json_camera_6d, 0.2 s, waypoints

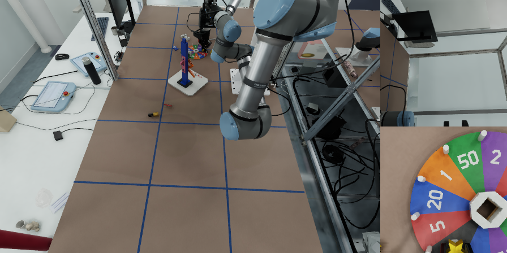R 117 -656 1645, -2 59 81, -67 -61 43, 26. L 88 -636 1018, -31 -75 58, 3 -62 -78, 18. Camera 1006, 0 -57 -82
{"right": {"position": [0.117, -0.656, 1.645], "rotation": [-0.742, 0.536, -0.403, -0.671, -0.607, 0.427], "gripper": 0.026}, "left": {"position": [0.088, -0.636, 1.018], "rotation": [-0.950, 0.223, -0.219, 0.034, -0.624, -0.781], "gripper": 0.018}}

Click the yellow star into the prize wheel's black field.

{"right": {"position": [0.117, -0.657, 1.644], "rotation": [-0.742, 0.539, -0.399, -0.671, -0.608, 0.425], "gripper": 0.040}, "left": {"position": [0.089, -0.636, 1.018], "rotation": [-0.949, 0.216, -0.229, 0.043, -0.631, -0.775], "gripper": 0.019}}
